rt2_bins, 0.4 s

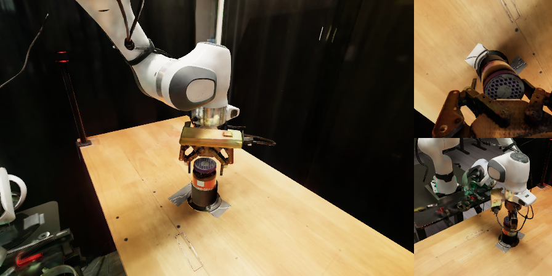R 579 86 100, -1 0 -100, -82 57 1, 89. Camera 307 -314 472, 50 73 -47, 84 -54 5

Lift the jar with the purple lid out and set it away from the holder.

0 128 128 124 128 128 128 0
